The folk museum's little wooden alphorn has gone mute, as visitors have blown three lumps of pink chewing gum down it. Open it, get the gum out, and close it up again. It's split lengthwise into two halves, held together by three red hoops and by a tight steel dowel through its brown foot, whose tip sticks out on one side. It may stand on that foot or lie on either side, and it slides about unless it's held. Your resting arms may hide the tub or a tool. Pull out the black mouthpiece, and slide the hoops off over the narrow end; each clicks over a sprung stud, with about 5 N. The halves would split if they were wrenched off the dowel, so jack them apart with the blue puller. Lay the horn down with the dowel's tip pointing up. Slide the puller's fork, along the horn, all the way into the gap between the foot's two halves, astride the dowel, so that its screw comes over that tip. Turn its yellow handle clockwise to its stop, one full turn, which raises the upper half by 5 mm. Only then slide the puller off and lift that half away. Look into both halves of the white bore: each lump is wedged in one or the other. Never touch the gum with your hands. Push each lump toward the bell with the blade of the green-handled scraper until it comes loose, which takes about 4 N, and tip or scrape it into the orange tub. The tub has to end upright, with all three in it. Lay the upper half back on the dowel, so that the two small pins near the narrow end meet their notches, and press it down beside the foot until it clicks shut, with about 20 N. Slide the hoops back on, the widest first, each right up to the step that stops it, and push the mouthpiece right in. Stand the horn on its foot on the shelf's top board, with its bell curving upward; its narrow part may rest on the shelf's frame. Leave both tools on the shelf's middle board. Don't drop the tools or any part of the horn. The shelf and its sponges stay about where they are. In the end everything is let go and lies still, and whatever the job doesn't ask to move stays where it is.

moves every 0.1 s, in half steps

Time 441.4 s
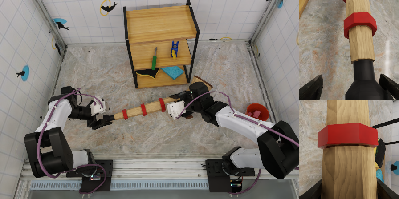C560 R518706363435560546482429568054 L450708345574565517523500403069

R511502512501506496490 L493508496
R509502511503506497490 L483496483495502503500
R508500509503506497490 L475482471492506503500
R505498510 L454468479493500505500
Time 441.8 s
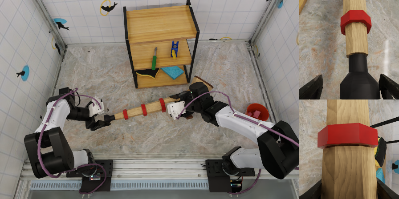C560 R519707363436561547482429569054 L448707344573566517524499403069

R503498508 L443454496498494506500
R504474514508502497490 L444456507496480505500
R503450518514502496490 L451466508487472502500
R501420527520502496490 L459476507486468501500
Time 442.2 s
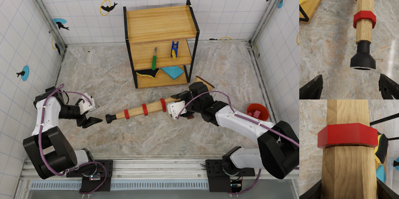C560 R520707364439564548481430569054 L439702346570567526534501406069

R497390534530500499490 L463476513487464502500
R494372537534500503490 L464476517490462502500
R495368533534500503490 L463476521493462505500
R498372530533500502490 L459476526495462506500
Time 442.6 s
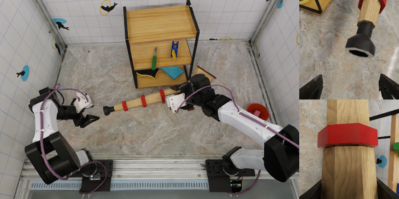C560 R519693369440558555481423561054 L435700347565568534549497413069

R499374528534500500490 L457478529496462507500
R502400520527500502490 L464482524498470506500
R503396518527500502490 L462480526500470506500
R503388518530500502490 L458478527500468506500
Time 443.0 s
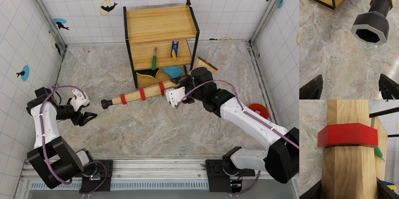C560 R518683371440554559480418554054 L432698349559569541561495421069

R502370523534502503490 L454476529501464508500
R502384520532502506490 L461478524502472507500
R502382520532502506490 L459476526502470507500
R503380518533502505490 L454476526502468507500
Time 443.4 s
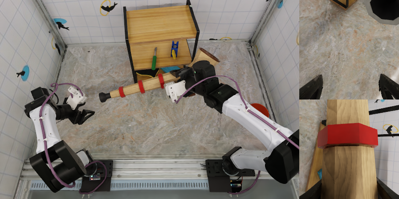C560 R518674374440549564480414547054 L429697351554570547570495429069

R502364523536502504490 L450472528502464510500
R502380520532502506490 L457474526505472510500
R500384524532502506490 L457472526505470510500
R499390526531502503490 L451472526505468510500
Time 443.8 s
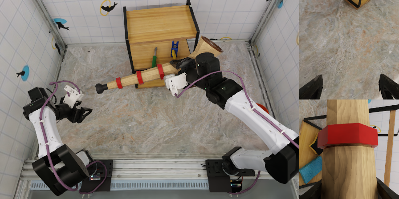C560 R517659376440541569480409537054 L425695352546571553579494440069

R498380533533502502490 L445470527505462510500
R500400531529502503490 L452472525505470510500
R498402533529502503490 L452470525505470510500
R498402536528504501490 L452470525505470510500
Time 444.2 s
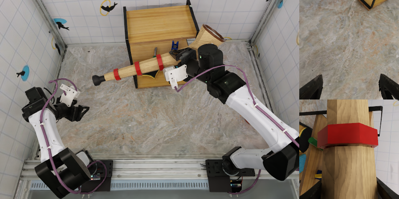C560 R516648380439534572480406528054 L421694353538572558586494450069

R495384543533502502490 L447466525507466511500
R498398533530504505490 L452466525508472512500
R501396533530504505490 L456466523509476511500
R498394536531504503490 L458466522509478511500
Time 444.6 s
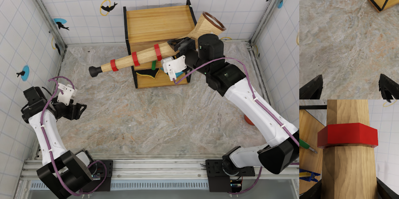C560 R514638384439528574479404520054 L418693354532573561591494459069

R495380546536504504490 L458466522511478512500
R494380553539504507490 L463466521511482512500
R496390554538502508490 L467468520511488512500
R494400553535502509490 L470472519509490511500
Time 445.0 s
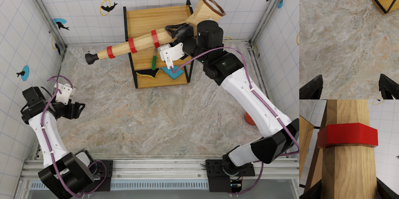C560 R513629392439522577479403511054 L416692355528573563593495464069

R493404544533500510490 L472474518509492511500
R492410528532498512490 L473474519509492511500
R495414522532498512490 L473474519508492512500
R495418522529498512490 L479476516508494509500
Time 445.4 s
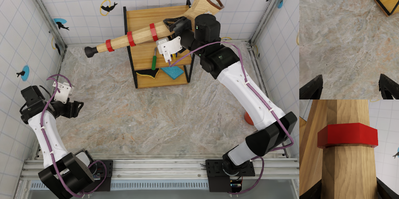C560 R511626397440519578478403507054 L414690356525572565594499466069

R495422525529498512490 L484484510505496507500
R496426526526498512490 L492496503
R499428523526498512490
R499426520526498512490
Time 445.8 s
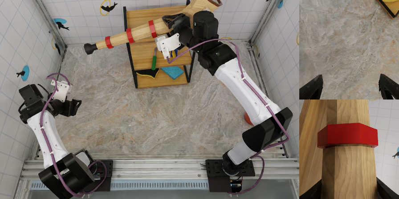C560 R510626400440518578478403506054 L413689357522571566594501467069

R497424519528500511490
R497424516528498511490
R499424510526498512490
R500426506526498512490
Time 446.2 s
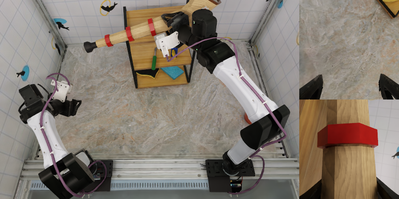C560 R510626402440517578478402505054 L413689357522571566594501467069

R502426504525500511490
R503426503525500511490
R503428503524500512490
R503436503522500511490
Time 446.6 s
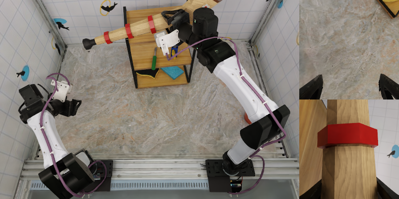C560 R510622403439513579480402501054 L413689357522571566594501467069

R502450501518500510490
R500466500513500506490
R500482500507500504490
R500492500
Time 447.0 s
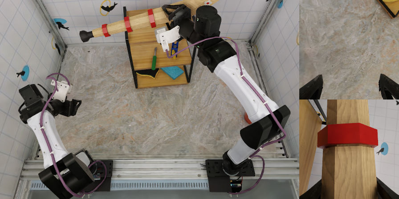C560 R510617403439505579484402494054 L413689357522571566594501467069

hold
hold
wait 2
R498506514
R495508530500498500490
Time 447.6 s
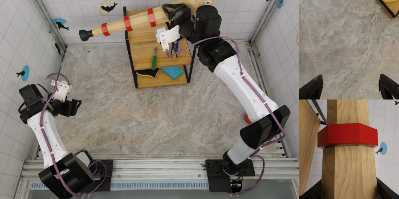C560 R510616403439504579484402493054 L413689357522571566594501467069

R493514552
R491524569
R490532573
R491532569
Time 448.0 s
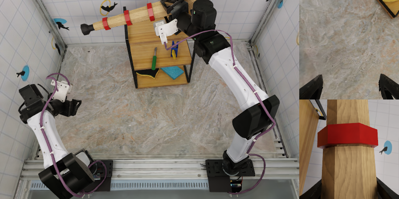C560 R509620414439505579484401494054 L413689357522571566594501467069

R492530549500500500490
R494524534504500501490
R495524515
R496532505502498501490
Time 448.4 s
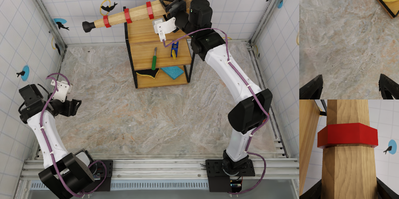C560 R508622420439502579485402491054 L413689357522571566594501467069

R497546503
R499554502494498498490
R501546498
R503538497
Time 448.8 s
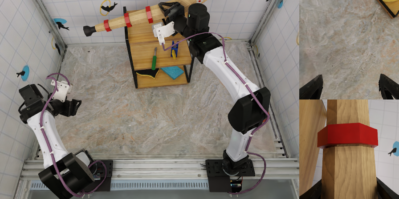C560 R507628421439504579484402492054 L413689357522571566594501467069

R504530495496500499490
R505526494
R507522492
R507522492
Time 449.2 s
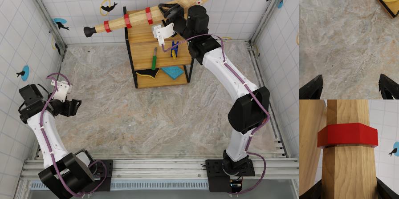C560 R507629421438503579485402491054 L413689357522571566594501467069

R507524492494500498523
R507524492494500498523
R507526492493502496516
R507536492487502494500
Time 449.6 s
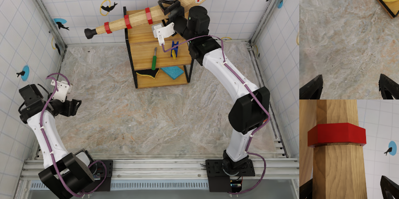C560 R507627421438499579486402488076 L413689357522571566594501467069

R505536494487502494500
R503536497487502494500
R503536500487502494500
R500534503487502494500
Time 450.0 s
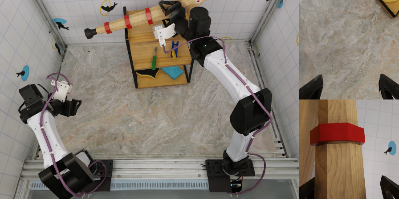C560 R508627420438500579486402489076 L413689357522571566594501467069

R509532492488500495500
R517526480490500497500
R530514462493500496500
R539498449
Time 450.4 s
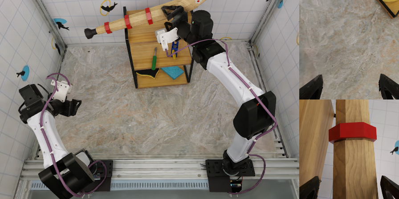C560 R511631416439505579484402493076 L413689357522571566594501467069

R545490438
R545494436
R526504457496496499500
R520512464494494498500
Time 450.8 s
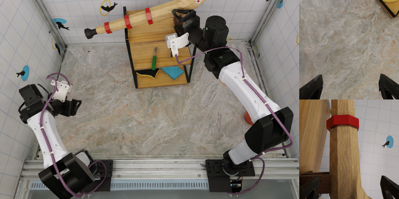C560 R520626406440502580485402491076 L413689357522571566594501467069

R515520471493494496500
R518528470491494495500
R516518472494496498500
R507512480496496499500
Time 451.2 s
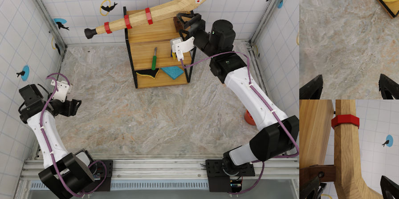C560 R524627401440503580484402492076 L413689357522571566594501467069

R505514485496496499500
R502516491494496498500
R505518491494496498500
R506514490494496498500
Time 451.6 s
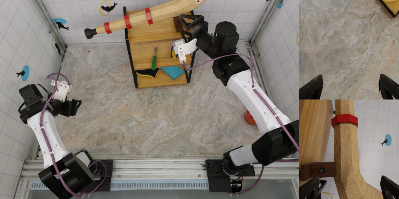C560 R525627399440503580484402492076 L413689357522572566594501467069

R505514488
R505512488
R501516493
R497518497496496499500
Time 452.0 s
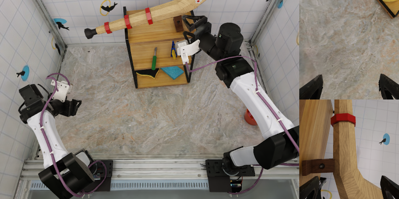C560 R527626397440503580485402492076 L413689357522572566594501467069

R494520500496496499500
R493520502496496499500
R492512503
R493508502
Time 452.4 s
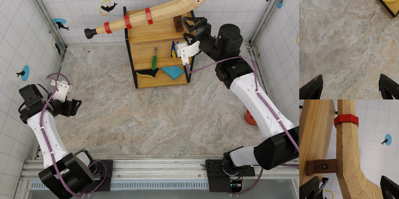C560 R527627396440504580484402493076 L413689357522572566594501467069

R495508503
R495508503
R496508505
R498508506
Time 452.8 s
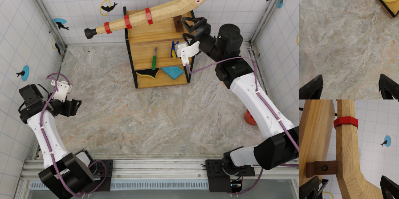C560 R527627396439504579484401493076 L413689357522572566594501467069

R498508506
R498506506
R498506506
R498508506
R500506506
R500506506
R499506504
R500502503
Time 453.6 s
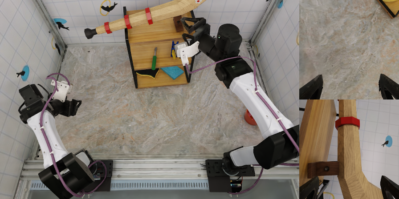C560 R526628396438505579484401494076 L413689357522572566594501467069

hold
hold
hold
hold
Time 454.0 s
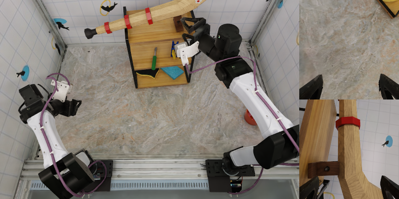C560 R526628397439505579484401494076 L413689357522572566594501467069

hold
hold
hold
hold
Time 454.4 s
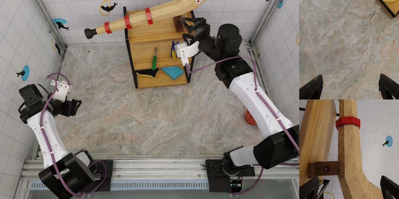C560 R526628397439505579484401494076 L413689357522572566594501467069

hold
hold
hold
hold
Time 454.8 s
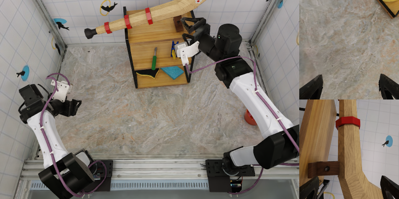C560 R526628397439505579484401494076 L413689357522572566594501467069

done
